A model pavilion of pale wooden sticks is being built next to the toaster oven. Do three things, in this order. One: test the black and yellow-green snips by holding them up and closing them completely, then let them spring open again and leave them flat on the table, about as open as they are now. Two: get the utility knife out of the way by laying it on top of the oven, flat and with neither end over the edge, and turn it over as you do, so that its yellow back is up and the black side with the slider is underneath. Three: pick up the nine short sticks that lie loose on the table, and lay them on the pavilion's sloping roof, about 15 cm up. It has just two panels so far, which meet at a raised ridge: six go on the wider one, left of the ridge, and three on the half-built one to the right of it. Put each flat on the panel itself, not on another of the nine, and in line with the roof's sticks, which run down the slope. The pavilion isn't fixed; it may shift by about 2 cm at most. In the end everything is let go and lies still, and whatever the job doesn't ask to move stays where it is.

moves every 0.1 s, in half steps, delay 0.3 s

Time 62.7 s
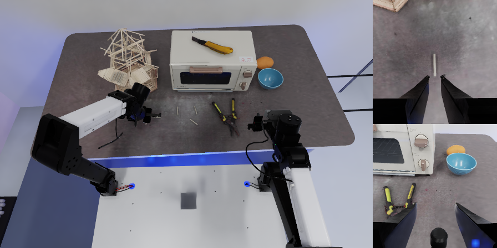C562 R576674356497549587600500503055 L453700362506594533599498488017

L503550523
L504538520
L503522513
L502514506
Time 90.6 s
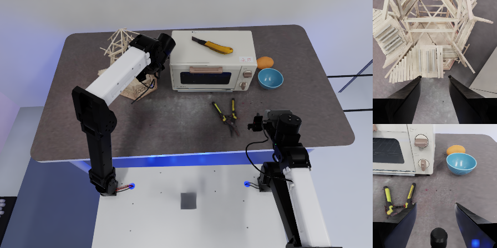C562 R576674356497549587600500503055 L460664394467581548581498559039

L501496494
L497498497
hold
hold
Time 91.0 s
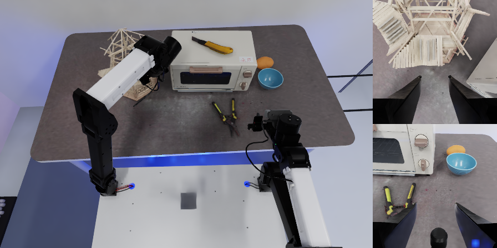C562 R576674356497549587600500503055 L463663390467581548581498559039

hold
hold
hold
hold
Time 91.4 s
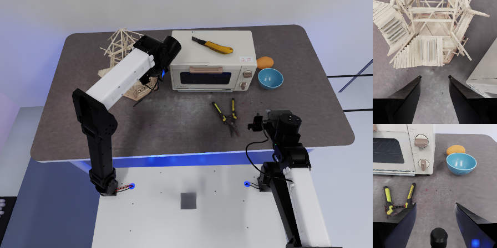C562 R576674356497549587600500503055 L463662390467581548580497559039

hold
hold
hold
hold
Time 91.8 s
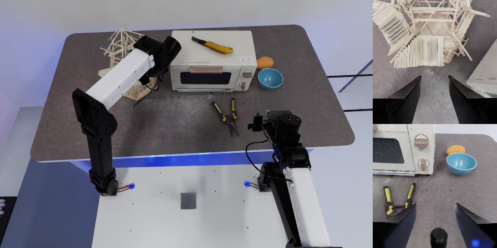C562 R576674356497549587600500503055 L463663390467581548580497560039

hold
hold
hold
hold
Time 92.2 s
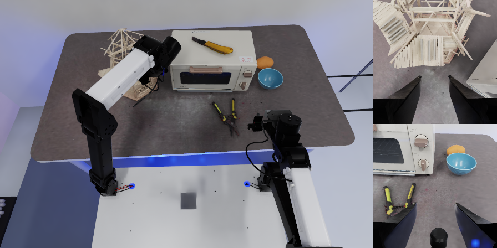C562 R576674356497549587600500503055 L463663389467581548580498560039

done
